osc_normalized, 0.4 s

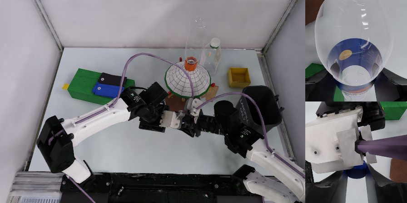R 187 -58 209, 32 89 -33, 95 -32 6, 29. L 224 38 154, 15 -40 -90, -94 21 -25, 49. Camera -180 27 983, 51 2 -86, 2 -100 -1

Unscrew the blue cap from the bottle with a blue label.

[-0.050, -0.013, -0.031, -0.278, -0.659, 0.307, 1.00, -0.002, -0.002, -0.001, 0.000, 0.000, 0.000, 0.89]
